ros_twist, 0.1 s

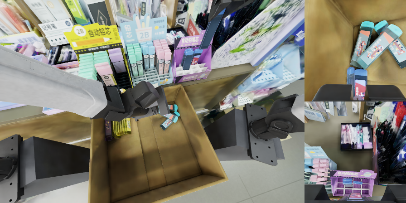R 269 -245 370, 62 5 -78, 9 -100 1, 27. L 170 -15 60, 36 -43 -83, -93 -11 -34, 0. Camera -42 -28 519, 48 -7 -88, -14 -99 0

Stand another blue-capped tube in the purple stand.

right_twist: {linear: {x: 0.011, y: -0.002, z: -0.021}, angular: {x: 0.04, y: -0.02, z: 0.00}}
right_gripper: {position: 0.017}
left_twist: {linear: {x: 0.006, y: -0.001, z: 0.000}, angular: {x: 0.00, y: 0.00, z: 0.00}}
left_gripper: {position: 0.000}
